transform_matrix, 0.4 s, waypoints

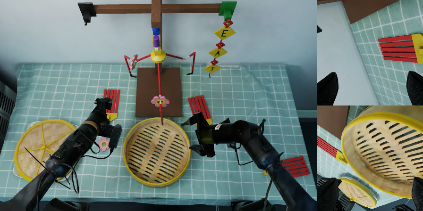R 239 -103 186, 21 58 -79, -84 -31 -45, 77. L 336 186 180, 75 -14 -64, -57 34 -75, 73. Camera 0 -10 949, 41 1 -91, 0 -100 -1
right matrix: 0.505 -0.836 0.214 0.239 -0.754 -0.307 0.581 -0.103 -0.420 -0.455 -0.785 0.186; gripper: 0.077
left matrix: -0.324 -0.574 0.752 0.336 -0.930 0.337 -0.143 0.186 -0.171 -0.746 -0.644 0.180; gripper: 0.073

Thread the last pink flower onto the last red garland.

right matrix: 0.504 -0.837 0.214 0.239 -0.754 -0.306 0.581 -0.103 -0.421 -0.454 -0.785 0.185; gripper: 0.078
left matrix: 0.157 -0.830 0.536 0.304 -0.977 -0.210 -0.040 0.201 0.146 -0.517 -0.843 0.137
